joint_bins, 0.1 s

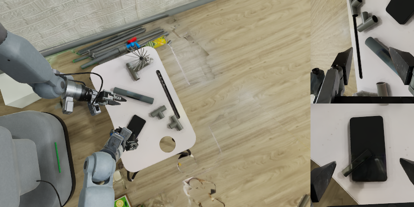R joints 23 57 -77 109 116 -37 38, 447 26 72, 29 31 -91, 73 -69 0, 92. L joints -70 -68 151 -134 -62 4 -47, 455 168 152, 73 -28 -63, -65 0 -76, 52. Camera 568 -12 1019, 4 16 -99, 97 -24 0

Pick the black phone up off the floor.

136 130 119 128 131 135 124 232 129 132 137 128 156 135 119 130
